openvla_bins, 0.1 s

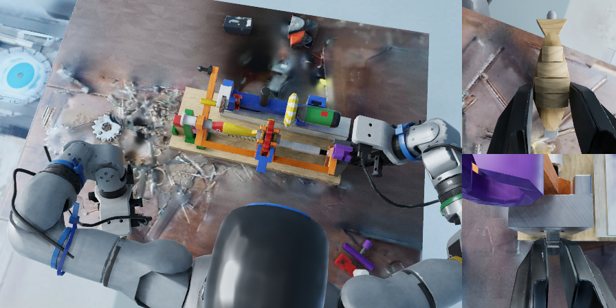R 236 8 831, -57 20 80, 22 -90 38, 10. L -214 133 835, -5 70 71, -98 10 -17, 27. Camera 859, 0 -31 -95

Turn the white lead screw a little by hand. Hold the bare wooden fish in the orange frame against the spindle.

128 128 127 134 128 128 0 133 126 125 128 131 125 42
